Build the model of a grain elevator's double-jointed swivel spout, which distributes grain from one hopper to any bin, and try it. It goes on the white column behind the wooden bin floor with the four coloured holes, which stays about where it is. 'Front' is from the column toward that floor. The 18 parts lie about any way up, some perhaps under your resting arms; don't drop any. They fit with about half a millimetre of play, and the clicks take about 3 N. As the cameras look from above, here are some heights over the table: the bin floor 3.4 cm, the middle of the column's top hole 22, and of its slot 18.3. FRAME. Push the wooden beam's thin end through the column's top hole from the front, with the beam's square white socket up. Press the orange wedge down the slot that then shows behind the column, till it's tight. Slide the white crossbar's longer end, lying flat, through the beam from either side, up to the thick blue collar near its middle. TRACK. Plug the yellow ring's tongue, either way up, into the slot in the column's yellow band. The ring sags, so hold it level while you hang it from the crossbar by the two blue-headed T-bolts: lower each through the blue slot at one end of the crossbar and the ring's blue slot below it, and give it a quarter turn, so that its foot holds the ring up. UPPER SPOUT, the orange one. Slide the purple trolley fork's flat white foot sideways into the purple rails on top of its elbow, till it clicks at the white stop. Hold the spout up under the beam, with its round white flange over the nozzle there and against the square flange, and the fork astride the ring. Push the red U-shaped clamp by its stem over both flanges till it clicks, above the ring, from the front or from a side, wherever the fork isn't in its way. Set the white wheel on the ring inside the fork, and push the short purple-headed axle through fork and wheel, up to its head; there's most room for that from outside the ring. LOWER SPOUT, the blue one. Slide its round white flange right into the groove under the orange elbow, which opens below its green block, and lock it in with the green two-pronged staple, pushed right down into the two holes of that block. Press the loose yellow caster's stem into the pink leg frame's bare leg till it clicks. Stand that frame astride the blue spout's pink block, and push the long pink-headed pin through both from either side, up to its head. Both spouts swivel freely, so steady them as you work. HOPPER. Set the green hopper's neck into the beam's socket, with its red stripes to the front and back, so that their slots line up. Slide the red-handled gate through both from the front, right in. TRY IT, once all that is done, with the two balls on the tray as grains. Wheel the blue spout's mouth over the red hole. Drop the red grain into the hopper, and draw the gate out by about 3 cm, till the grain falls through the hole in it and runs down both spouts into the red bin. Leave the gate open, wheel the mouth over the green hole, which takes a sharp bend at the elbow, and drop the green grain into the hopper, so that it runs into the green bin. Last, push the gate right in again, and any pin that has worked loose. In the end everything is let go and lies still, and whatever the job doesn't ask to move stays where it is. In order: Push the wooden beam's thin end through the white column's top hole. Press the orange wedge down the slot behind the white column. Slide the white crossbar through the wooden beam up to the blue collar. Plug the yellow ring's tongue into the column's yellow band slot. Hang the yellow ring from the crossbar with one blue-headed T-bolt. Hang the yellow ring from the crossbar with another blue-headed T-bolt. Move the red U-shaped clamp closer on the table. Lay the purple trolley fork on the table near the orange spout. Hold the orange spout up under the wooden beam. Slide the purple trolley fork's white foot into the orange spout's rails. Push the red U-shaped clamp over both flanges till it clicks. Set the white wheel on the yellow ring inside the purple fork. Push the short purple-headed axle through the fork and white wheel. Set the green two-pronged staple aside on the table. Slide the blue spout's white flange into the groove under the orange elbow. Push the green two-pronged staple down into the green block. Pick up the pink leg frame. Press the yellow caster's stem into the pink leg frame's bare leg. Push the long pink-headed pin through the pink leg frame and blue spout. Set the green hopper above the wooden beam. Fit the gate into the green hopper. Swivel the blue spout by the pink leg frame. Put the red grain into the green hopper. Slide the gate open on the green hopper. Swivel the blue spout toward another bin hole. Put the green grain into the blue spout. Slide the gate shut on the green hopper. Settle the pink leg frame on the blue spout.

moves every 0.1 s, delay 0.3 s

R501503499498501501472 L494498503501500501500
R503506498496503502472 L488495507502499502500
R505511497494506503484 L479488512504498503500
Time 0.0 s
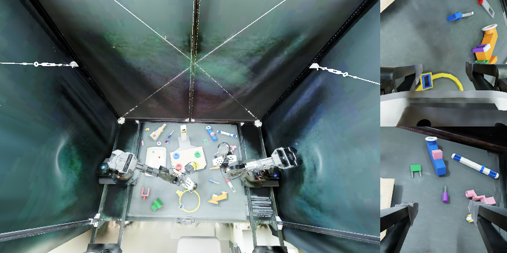C564 R560773331499567574403516484062 L515793279564576494438557554062

R507514497492508504500 L474480516505498504500
R508515497491510505500 L469479518506498504500
R508516496490511505500 L467480519506498504500
R507514496491510505500 L469482518505498504500
R507513495492510505500 L471486522506497505500
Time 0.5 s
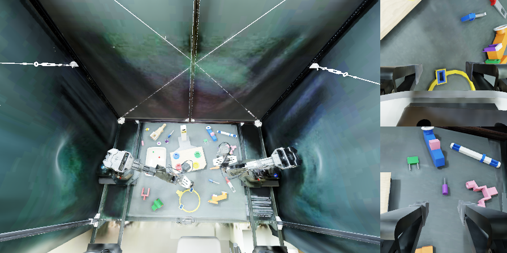C564 R562777329502573568401513489035 L507792283559581499433550555062

R507513494491511505500 L472488528506497506500
R507514494491511506500 L472489533507497506500
R504509496494508505500 L482491524504497504500
R504508496494508505500 L485494524504498504500
R504509494493510505500 L484496530505498506500
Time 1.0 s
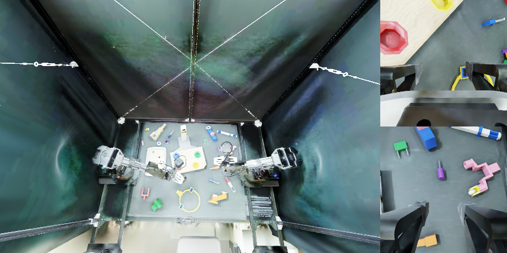C564 R564784326506582557400506502035 L493788293551586509427538556062

R504510493491512506500 L482496538505497507500
R503507495494508504500 L487497529504497505500
R503507496494508504500 L486497527503497506500
R503508494493510505500 L483496529503498508500
R503509493492512506500 L479497535504497509500
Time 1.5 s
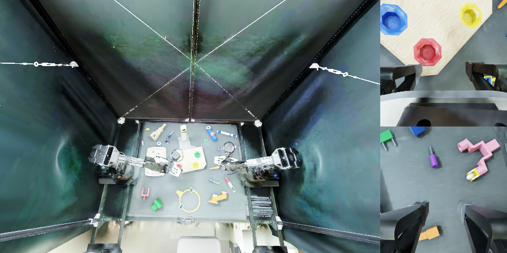C564 R566788324508588547401500515035 L485787307541590517421525555062

R503506495494509504500 L486495527502497505500
R502506495494509505500 L487496526501498506500
R502507495494511505500 L484498530501499508500
R502508493493512506500 L482497536501497509500
R501505495495509504500 L489496527501497506500
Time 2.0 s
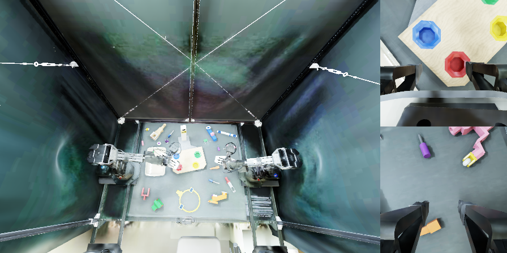C564 R567791321508592539404497526035 L478787318530593522417514555062

R501505495494510504500 L489496525500498506500
R501506495494511505500 L485496528499500507500
R500507494493513506500 L480497534498499509500
R501505495495509504500 L486497526498498506500
R500504495495509504500 L486498524496498506500
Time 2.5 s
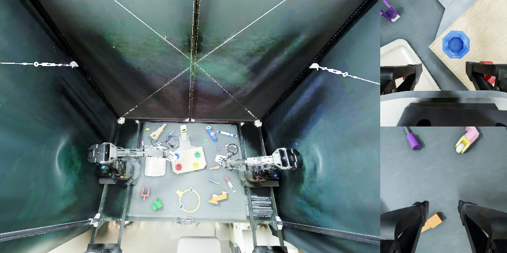C564 R567794319507595530409494540035 L470787330517596523416502554062

R500504494494511504500 L483498526495500508500
R499505494493513505500 L478499532494499510500
R499503496495510504500 L485499524496498506500
R500504496495510504500 L484498523494499505500
R499503495494511505500 L482498525492501506500
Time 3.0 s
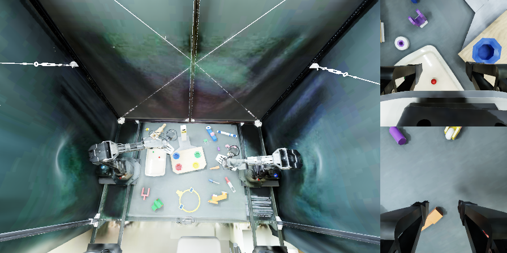C564 R567796317505598521416493553035 L461787342504598517416494554062

R498504495494513506500 L477497532490500507500
R499502496495510504500 L483497525493498505500
R498503496495510504500 L488499526492499504500
R497502496494512505500 L490501530489501504500
R496503496494514506500 L487502536488500504500
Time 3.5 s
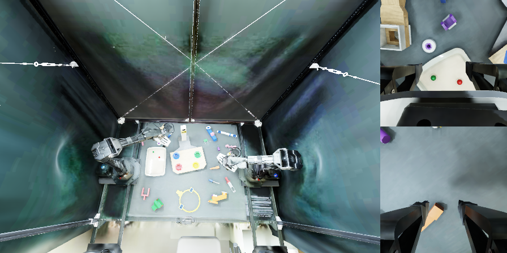C564 R566798315502599513425493566035 L451787354493600506417491555062

R497503496494514505500 L493506539489499503500
R497502496494513505500 L502509537491499501500
R497501497495512504500 L507510532493500500500
R497501498496511504500 L508508527494500500500
R498500498497507503500 L506504518497500500500
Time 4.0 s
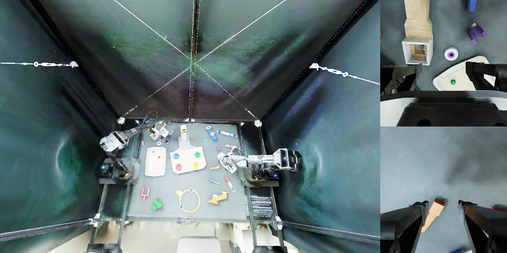C564 R565799314497600505437494578035 L445790367486598490418495558062

R497500498497508503500 L505503515498500499500
R497501498496509503500 L504504514498500499500
R497500499496510504500 L503504514498500499500
R497501499496509503500 L502502513498500499500
R498500499497508502500 L503501511
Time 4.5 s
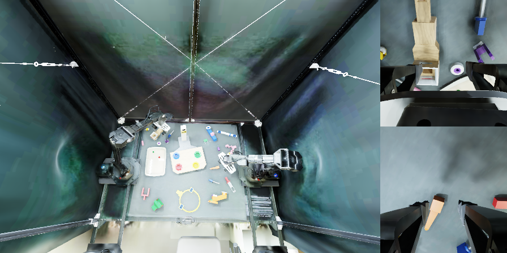C564 R564799313493600501447496585035 L447794376485597482419498559062

R498500499497507502500 L503500509499500499500
R499500500498505501500 L503498507
R497501500496510503500 L503497505
R495502499494516505500 L502496504
R496501499495513505500 L503496503
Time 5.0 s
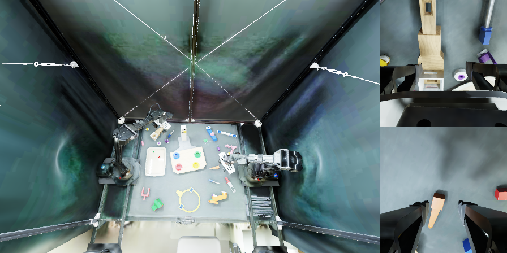C564 R563800313490599498456498590035 L447796380485597479419500559062

R496500500496511504500 L503496503
R496500500496511504500 L503496503
R497500500497508502500 L502497503
R498499500498505501500 L501498501
R499499500499503501500
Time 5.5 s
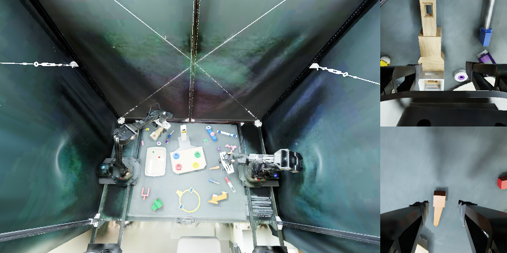C564 R561800313485599494470501595035 L447796381485597479419501559062

hold
hold
hold
hold
hold
hold
